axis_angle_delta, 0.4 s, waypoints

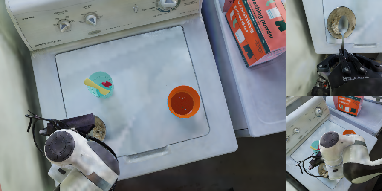R 468 342 141, -13 0 -99, -2 -100 0, 15. Camera 485 161 1155, 14 -3 -99, -22 -98 0

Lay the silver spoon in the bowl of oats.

position: 0.8 0.1 -2.8; rotation: 0.86 0.50 -0.09 2.4; gripper: 0.0
